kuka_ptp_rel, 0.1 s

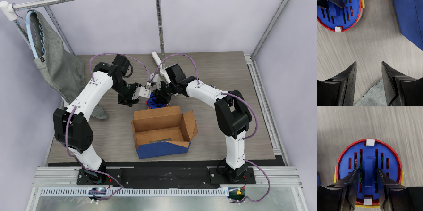R joints 34 116 86 -21 -34 -34, 370 36 91, 13 76 -64, 98 -17 0, 30. L joints -19 97 91 -74 26 83, 307 149 170, -1 -47 -88, -97 22 -11, 40. Camera -175 17 950, 51 1 -86, -1 -100 -2

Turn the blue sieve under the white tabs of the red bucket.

R: PTP_REL {A1 -0.12, A2 -0.38, A3 0.06, A4 -0.45, A5 -0.16, A6 -0.20}
R: GRIP(32.2)
L: GRIP(40.4)
